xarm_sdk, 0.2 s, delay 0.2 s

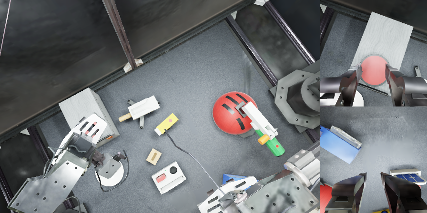R -69 -17 150, -12 3 -99, 6 100 3, 23. L 273 227 173, 42 11 -90, 32 -95 4, 36. Camera 131 52 753, 15 -8 -99, -51 -86 0
right.set_servo_cartesian([-69.2, -17.0, 150.4, 178.5, -7.2, 176.5])
right.set_gripper_position(365)
left.set_servo_cartesian([272.5, 227.2, 172.9, 177.5, -25.7, 20.0])
left.set_gripper_position(581)

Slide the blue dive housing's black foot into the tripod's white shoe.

right.set_servo_cartesian([-94.4, -48.2, 159.6, 178.6, -12.9, 157.7])
right.set_gripper_position(378)
left.set_servo_cartesian([265.4, 213.3, 163.1, 188.4, -31.8, -1.2])
left.set_gripper_position(578)
